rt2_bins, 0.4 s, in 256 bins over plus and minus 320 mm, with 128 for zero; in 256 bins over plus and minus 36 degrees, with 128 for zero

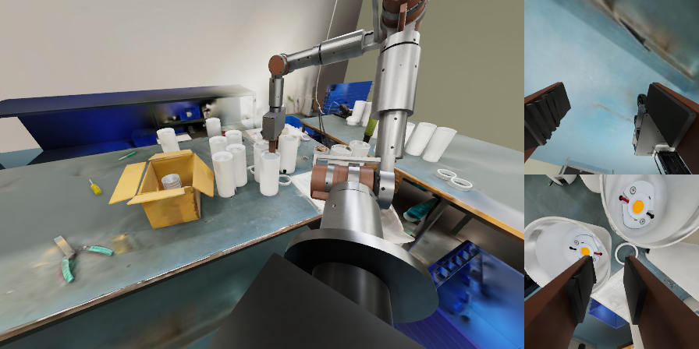R 455 -617 193, 0 0 -100, 25 -97 0, 26. L 579 454 -47, 2 1 -100, 0 -100 -1, 72. Base. Head -54 34. Camera 116 -59 514, 47 -67 -57, -82 -58 0

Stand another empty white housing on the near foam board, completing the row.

0 128 128 126 128 128 128 164 128 128 128 128 128 128 0 128 128 128 128 128
